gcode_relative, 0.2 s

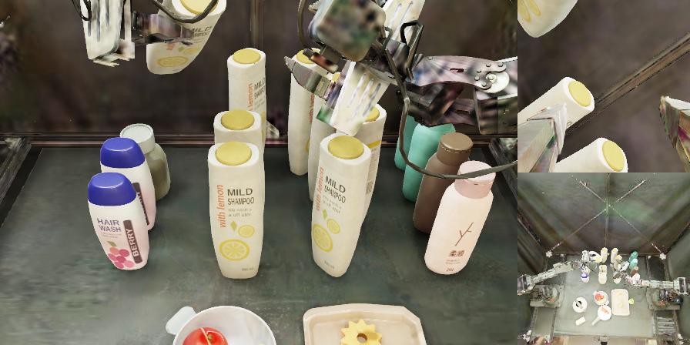R 205 -53 326, 75 65 -11, 49 -44 75, 52. L 224 81 347, 53 -66 -53, 74 4 67, 40. Camera -303 -12 577, 75 2 -66, 1 -100 -1

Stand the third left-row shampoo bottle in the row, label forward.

T1 G91 G1 X5.2 Y4.8 Z3.4 A2.7 B5.7 C-5.0 S51.9
T2 G91 G1 X7.8 Y-0.4 Z6.2 A-3.2 B5.9 C-2.2 S0.0
